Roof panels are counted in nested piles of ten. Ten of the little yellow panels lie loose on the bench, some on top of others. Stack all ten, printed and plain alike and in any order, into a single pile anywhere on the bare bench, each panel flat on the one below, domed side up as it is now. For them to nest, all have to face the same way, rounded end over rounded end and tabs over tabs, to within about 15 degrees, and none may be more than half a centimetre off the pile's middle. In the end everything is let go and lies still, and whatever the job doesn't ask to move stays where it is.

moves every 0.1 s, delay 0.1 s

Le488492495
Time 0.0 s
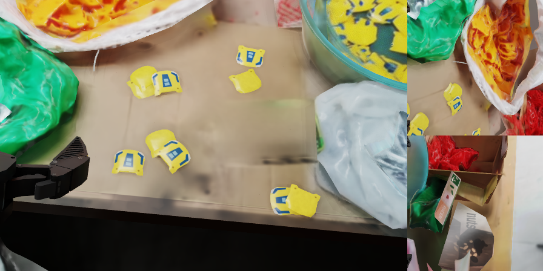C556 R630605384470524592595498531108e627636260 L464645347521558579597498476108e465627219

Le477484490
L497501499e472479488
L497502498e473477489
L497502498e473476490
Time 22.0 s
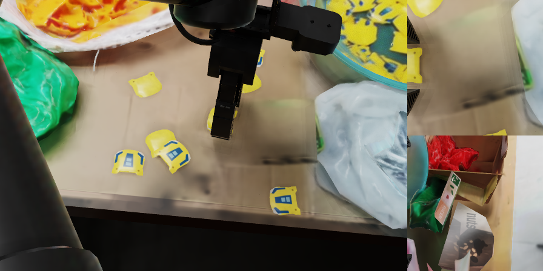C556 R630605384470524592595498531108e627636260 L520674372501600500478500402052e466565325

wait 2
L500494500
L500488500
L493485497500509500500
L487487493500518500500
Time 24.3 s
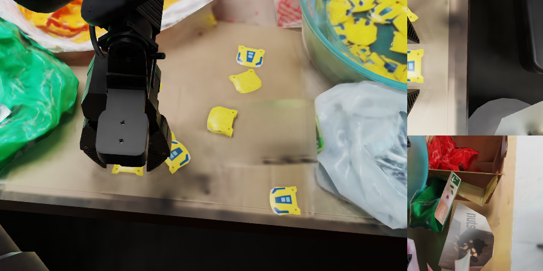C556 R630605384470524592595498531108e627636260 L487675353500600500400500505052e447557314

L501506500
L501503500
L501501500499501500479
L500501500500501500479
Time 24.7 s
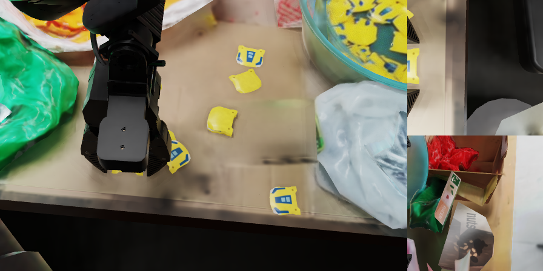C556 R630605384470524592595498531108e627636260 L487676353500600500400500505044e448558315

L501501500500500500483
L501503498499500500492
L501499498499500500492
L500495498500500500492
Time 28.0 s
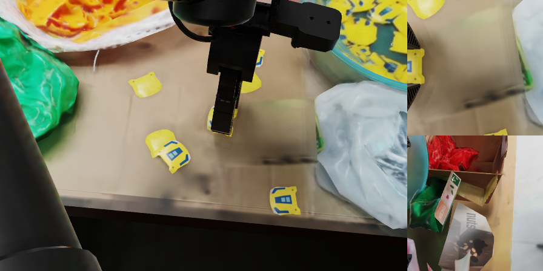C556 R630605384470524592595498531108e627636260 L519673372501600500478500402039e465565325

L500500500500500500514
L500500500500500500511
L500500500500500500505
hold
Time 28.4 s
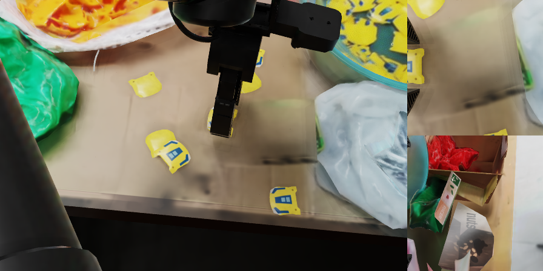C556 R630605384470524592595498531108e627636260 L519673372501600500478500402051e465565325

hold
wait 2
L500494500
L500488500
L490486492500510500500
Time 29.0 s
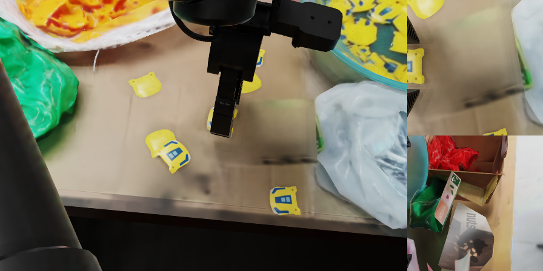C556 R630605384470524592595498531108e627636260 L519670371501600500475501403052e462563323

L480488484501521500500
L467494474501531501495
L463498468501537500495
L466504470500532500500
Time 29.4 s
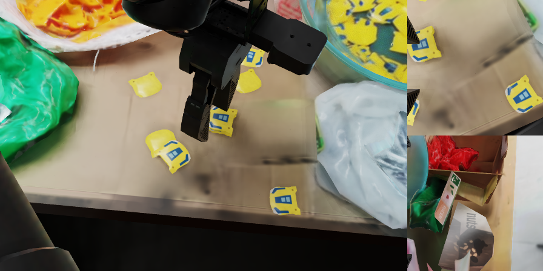C556 R630605384470524592595498531108e627636260 L508668362502600503435503424048e454558318

L471509476500525500500
L485506487500513500500
L494502495
hold
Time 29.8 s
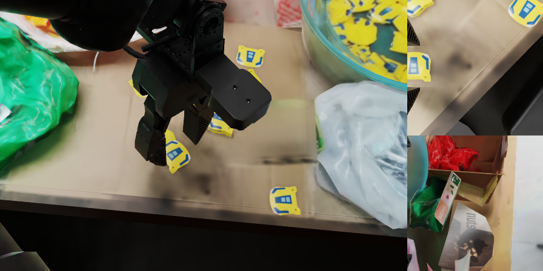C556 R630605384470524592595498531108e627636260 L503670357502600502424503436048e448557314

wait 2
L500506499
L501513499
L499515498
L498512499
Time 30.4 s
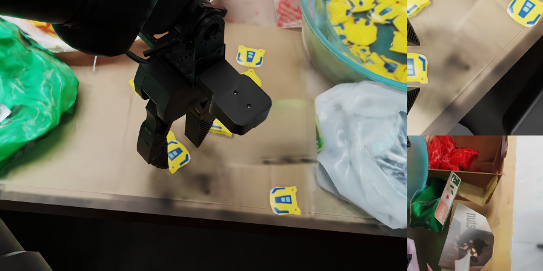C556 R630605384470524592595498531108e627636260 L503674357502600502423503436048e449558315

L499507500
L499504500
L499502500499500501479
L499501500499500501479
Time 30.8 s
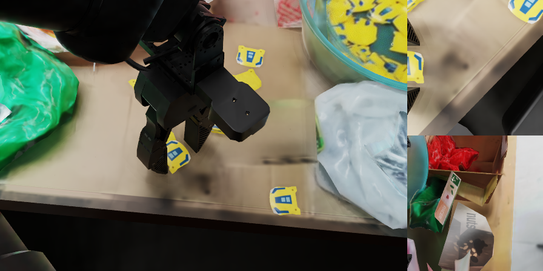C556 R630605384470524592595498531108e627636260 L503675357501600502423502436040e449559316

L500501499499500500484
L500501499500500500492
L499501499500500500492
L500501499500500500492
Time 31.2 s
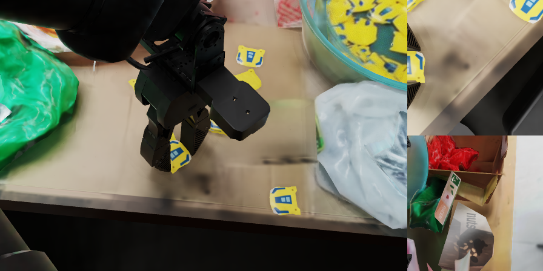C556 R630605384470524592595498531108e627636260 L503675357501600502423502436036e449559316

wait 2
L500497499
L500493500
L502484502499490499490
L504477506498480498490
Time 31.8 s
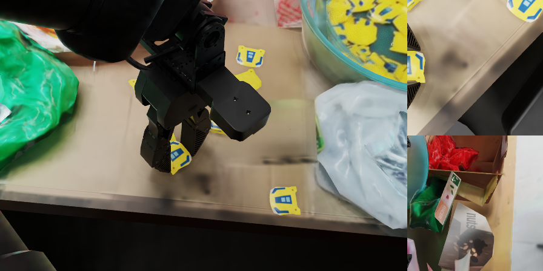C556 R630605384470524592595498531108e627636260 L503672357502600500430502428036e448559315

L510478511497465494490
L514483514495453491490
L514490514496449489490
L515493514499448489490
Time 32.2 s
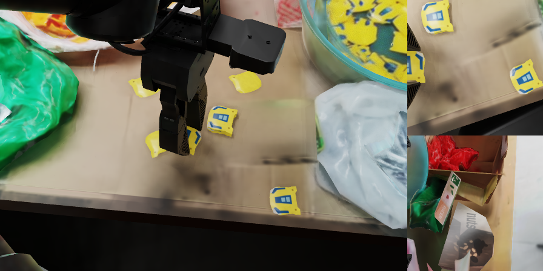C556 R630605384470524592595498531108e627636260 L508667361514599499481502402036e445561313

L514495512501448490490
L516495512502452492490
L510496507501471495490
L509497509501475497490
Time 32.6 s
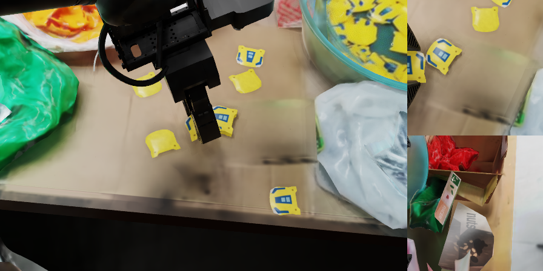C556 R630605384470524592595498531108e627636260 L512666365521597513543503410036e443569311

L505498508500477499490
L509499508500474498490
L507499508500476499490
L507503508495471502490
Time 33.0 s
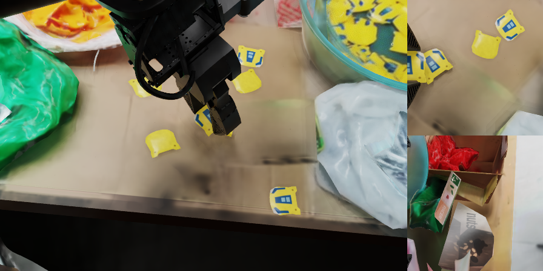C556 R630605384470524592595498531108e627636260 L515666367516597520573502431036e445574312

L506501508495476504490
L507504510492468506490
L506507509491467505490
L506510507491473504490
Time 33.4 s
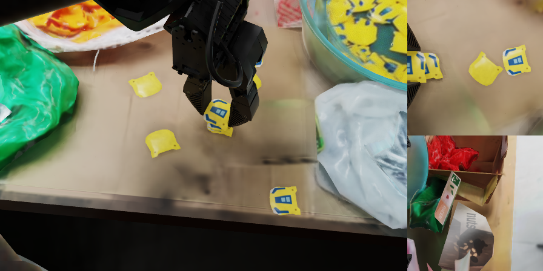C556 R630605384470524592595498531108e627636260 L518668370501599511596502473036e451578316

L501506504496486501490
L500502503499496500490
hold
hold
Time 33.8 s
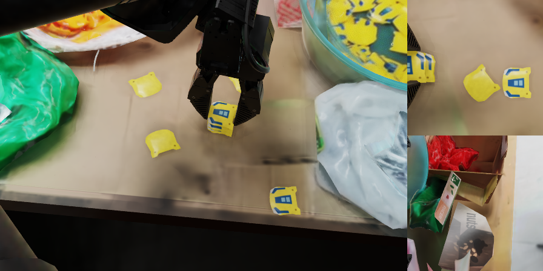C556 R630605384470524592595498531108e627636260 L518669371499600508598502481036e454579318

L501499501
L501499501
L501499501
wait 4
L501504501
L501508503
L500508502
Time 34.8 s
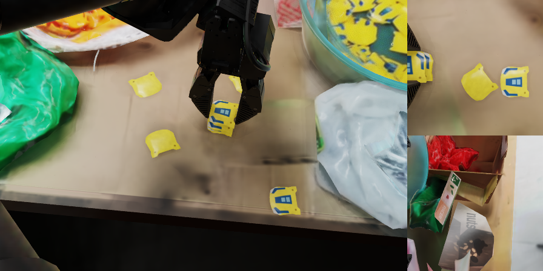C556 R630605384470524592595498531108e627636260 L519670372500600509598502480036e454579318

L499506500
L499504499
L499504499
L499503500
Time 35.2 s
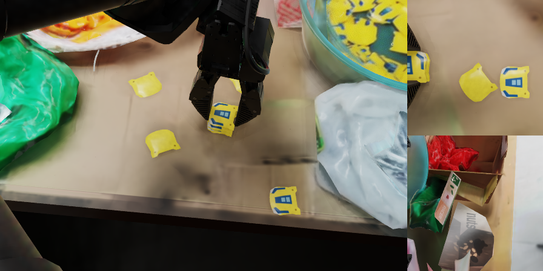C556 R630605384470524592595498531108e627636260 L519671372500600508598502480036e455579318

hold
hold
hold
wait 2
L500501499500500500514
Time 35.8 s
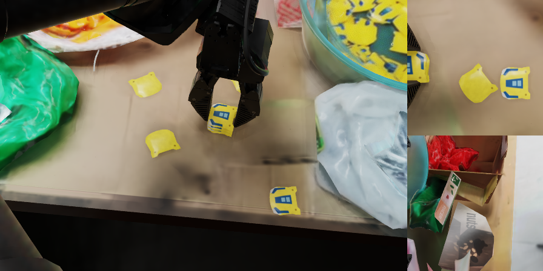C556 R630605384470524592595498531108e627636260 L518672372500600508598502481036e455580318

L500501500500500500514
L500500500500500500511
L500500500500500500505
hold
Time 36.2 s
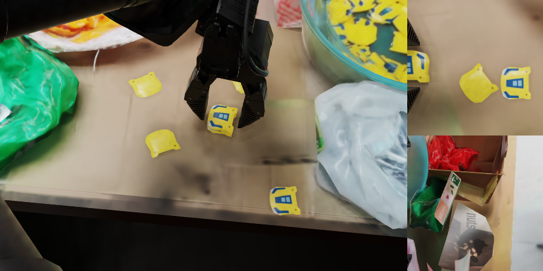C556 R630605384470524592595498531108e627636260 L518672372500600508598502481048e455580318

hold
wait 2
L500494500
L500488500
L505485512499489500500
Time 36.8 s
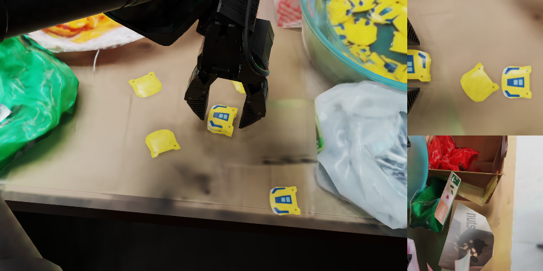C556 R630605384470524592595498531108e627636260 L519669372499600507599502483048e457579319

L510486523498478500500
L517492535497468499500
L519498541496462498500
L516509535497467498500
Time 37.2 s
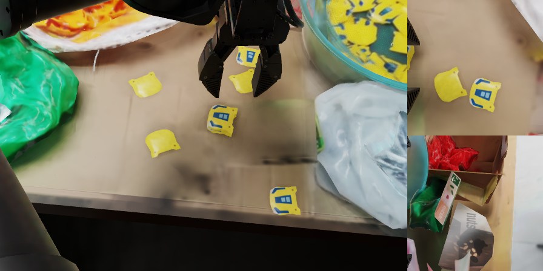C556 R630605384470524592595498531108e627636260 L526667386499600502596500528048e465581323

L512516528497474499500
L505512514498486499500
L502504505500496500500
L499500502
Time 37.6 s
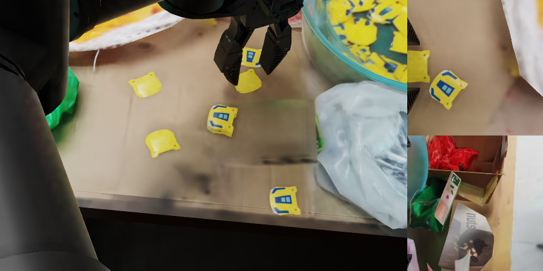C556 R630605384470524592595498531108e627636260 L528671391500600500590500544048e473583325

hold
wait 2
L499505501
L500510501
L500512499
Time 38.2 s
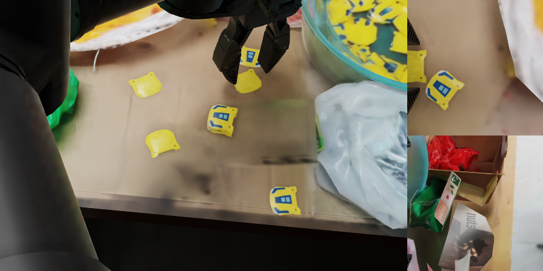C556 R630605384470524592595498531108e627636260 L528672391500600501590500544048e473584325

L500510498
L500507499
L500506499e502510498
L500504500e502510498
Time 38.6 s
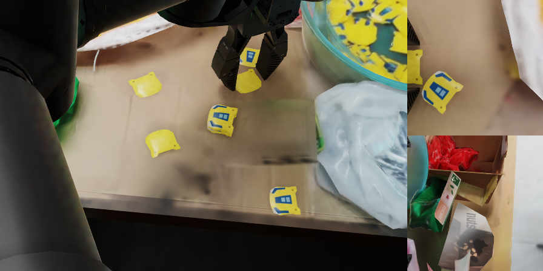C556 R630605384470524592595498531108e627636260 L527675391499600501590501544048e474586324

L502503498
L501501499499500499482
L501501499499500500482
L500502499499500500486
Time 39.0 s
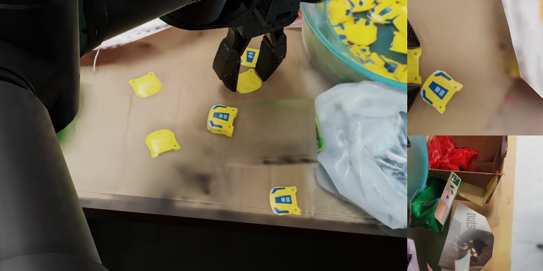C556 R630605384470524592595498531108e627636260 L528675391500600500590500544040e474587324

L499502499500500500492
L499498499500500500492
L499494498500500500492
L498480497500510500490
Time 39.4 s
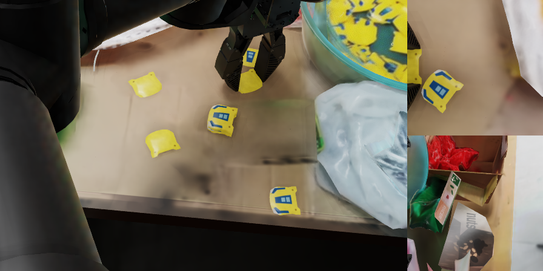C556 R630605384470524592595498531108e627636260 L528675391500600500590500544040e473586324

L497467496501519500490
L493473494504535500490
L492487489505547500490
L488496486504551501490
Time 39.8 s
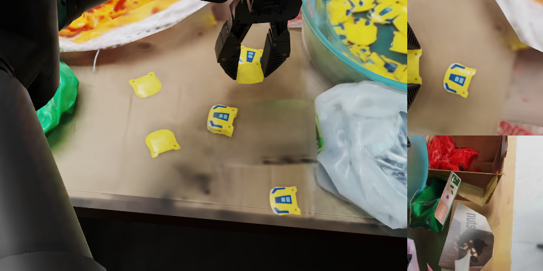C556 R630605384470524592595498531108e627636260 L526667386501600505599499487039e471579325

L489495487503551500490
L492494485501550500490
L494493484500552500490
L494495481499558501490e492462500
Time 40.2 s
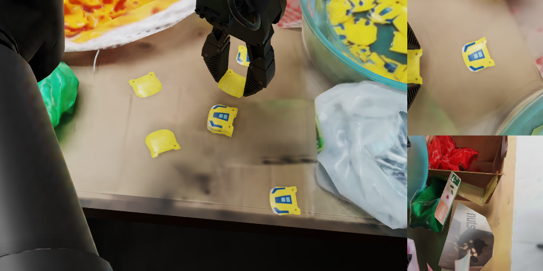C556 R630605384470524592595498531108e627636260 L523667382505600506579500438039e472573326

L489497478498566504490e488455498
L483500473498574507490e488454496
L479502465496580510490e488457495
L477506462495568511490e490468495
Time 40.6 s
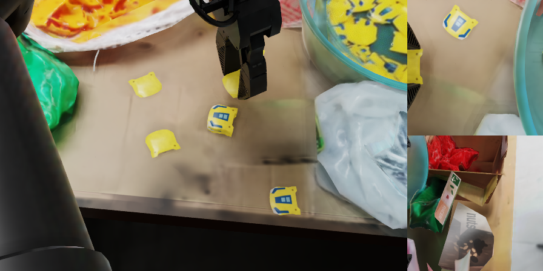C556 R630605384470524592595498531108e627636260 L524666381508600506522504403039e470563326

L477509466495550510490e493480496
L486507484498520505490
L496501499500504501490
hold
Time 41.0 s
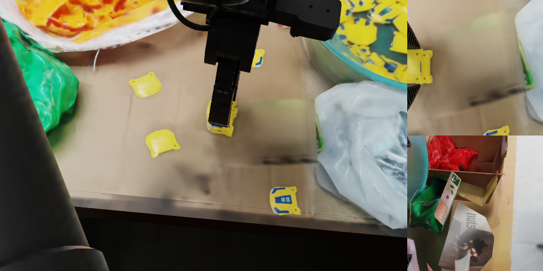C556 R630605384470524592595498531108e627636260 L518669372500600500478500402040e468557325

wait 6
L502503499
L503506498
L502507498
L501506499
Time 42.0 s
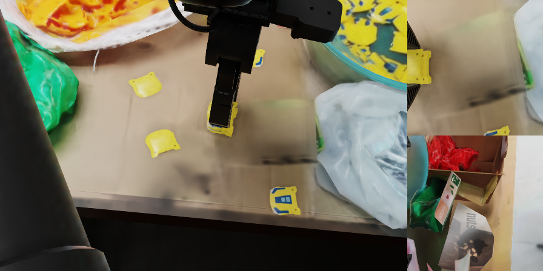C556 R630605384470524592595498531108e627636260 L519670372500600500478500402040e468558325

L501504500
L501503499
hold
hold
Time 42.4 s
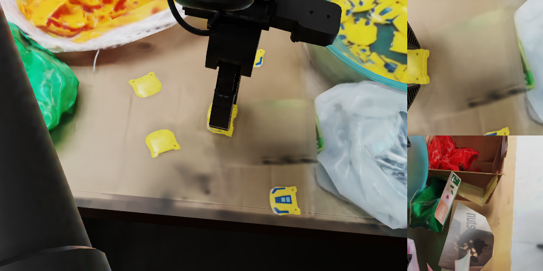C556 R630605384470524592595498531108e627636260 L519671372500600500478500402040e468558325

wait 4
L500501500500500500514
L500501500500500500514
L500500500500500500511
hold
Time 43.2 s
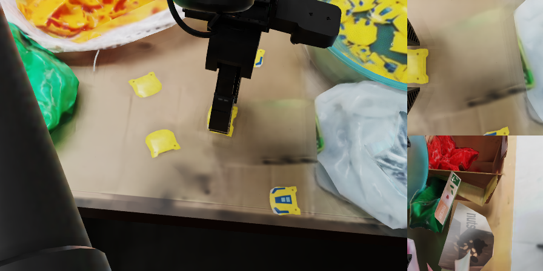C556 R630605384470524592595498531108e627636260 L519671372500600500478500402051e468559325

hold
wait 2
L500494500
L500488500
L494486497500508500500
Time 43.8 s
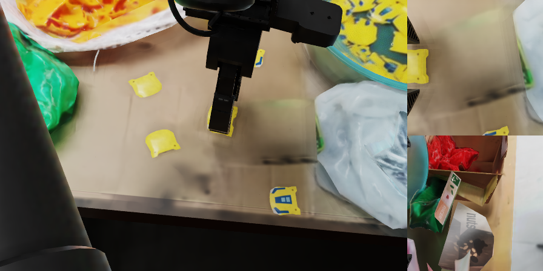C556 R630605384470524592595498531108e627636260 L519668372500600500475500403052e466557324

L488488495500516500500
L474494488500529500500
L466497484500539500500
L460500480499542501500
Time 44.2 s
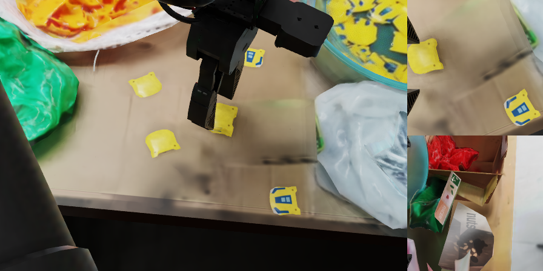C556 R630605384470524592595498531108e627636260 L511666368501600501441501420052e461553322

L462501481499543501500
L470510486499532501500
L479518492499521500500
L490514495499510500500
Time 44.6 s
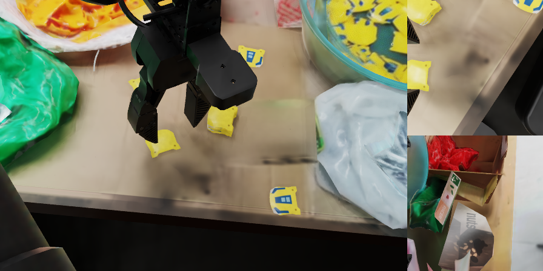C556 R630605384470524592595498531108e627636260 L500669362501600501409501458052e455552318

L495506498
hold
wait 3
L500507499
L500514499
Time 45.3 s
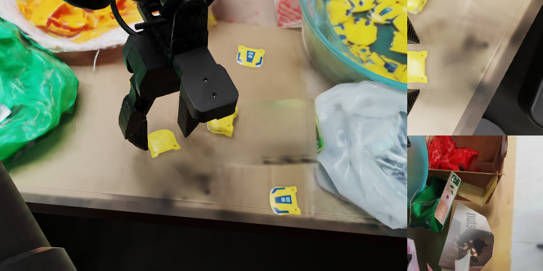C556 R630605384470524592595498531108e627636260 L499671362500600500409500459052e455554319

L500515498
L499511499
L499506500
L499503500
